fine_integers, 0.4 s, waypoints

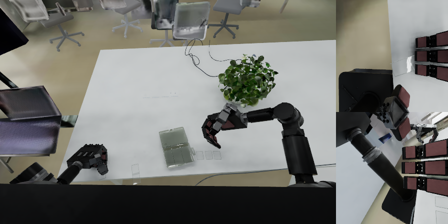R 439 -173 258, -6 99 13, -25 11 -96, 30, tips -24 93 159, -36 120 149, -40 142 127, -37 163 103. L 349 378 48, 17 -78 -60, -38 -61 69, 62, tips -25 -97 158, -18 -158 170, -23 -178 144, -25 -201 120. Base. Camera 110 -2 933, 57 3 -82, 1 -100 -2
43863,-17266,25841,-14421,1321,2507,3043,-2352,9282,15886,-3573,11997,14922,-4028,14226,12705,-3700,16284,10266,34880,37776,4754,22159,-3499,4019,6204,-2530,-9716,15849,-1849,-15799,16992,-2345,-17839,14426,-2525,-20082,11963,0,0,0

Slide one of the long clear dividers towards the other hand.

43876,-17256,25848,-14421,1327,2503,2990,-2355,9281,15888,-3582,11983,14909,-4041,14199,12683,-3724,16216,10212,33072,39352,4690,21874,-4735,3416,6132,-2549,-9705,15863,-1878,-15816,17010,-2372,-17825,14418,-2552,-20086,11970,-1,4,-1
